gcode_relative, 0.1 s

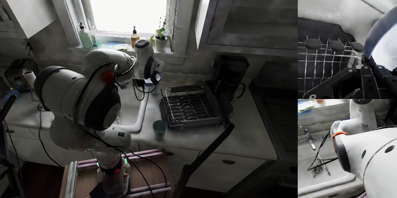R 379 -307 437, 26 -24 -93, 96 20 21, 4. Camera -383 -137 1094, 69 -12 -72, -17 -98 0

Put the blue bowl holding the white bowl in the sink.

G91 G1 X4.3 Y10.7 Z-0.3 A0.0 B0.1 C0.8 S0.0
